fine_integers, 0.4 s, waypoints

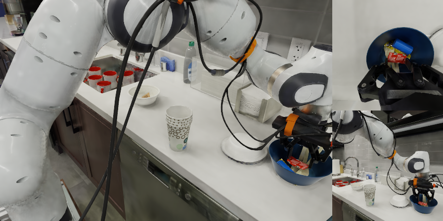R 667 -254 48, 10 -4 -99, -11 99 -5, 60. Camera 13 -455 539, 52 69 -50, 80 -60 0
66652,-25426,4765,-1719,30421,-662,5989

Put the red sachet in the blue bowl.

66641,-25396,4833,-1513,30480,-614,7489
